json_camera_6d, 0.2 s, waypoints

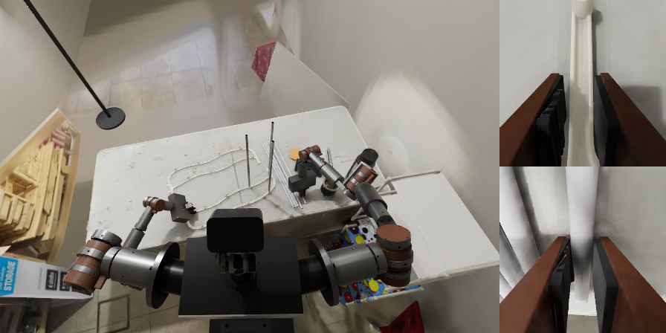R 297 155 1472, 12 73 67, 94 -30 16, 12. L -314 244 1434, 56 27 79, 31 81 -50, 15. Camera 1366, -3 -52 -85
{"right": {"position": [0.297, 0.155, 1.472], "rotation": [-0.320, -0.608, 0.726, 0.940, -0.302, 0.161], "gripper": 0.012}, "left": {"position": [-0.314, 0.244, 1.434], "rotation": [0.770, -0.521, -0.368, 0.311, 0.810, -0.497], "gripper": 0.015}}

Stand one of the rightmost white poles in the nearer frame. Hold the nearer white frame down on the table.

{"right": {"position": [0.297, 0.155, 1.472], "rotation": [-0.319, -0.608, 0.726, 0.940, -0.301, 0.161], "gripper": 0.007}, "left": {"position": [-0.314, 0.244, 1.434], "rotation": [0.770, -0.521, -0.368, 0.310, 0.811, -0.496], "gripper": 0.008}}
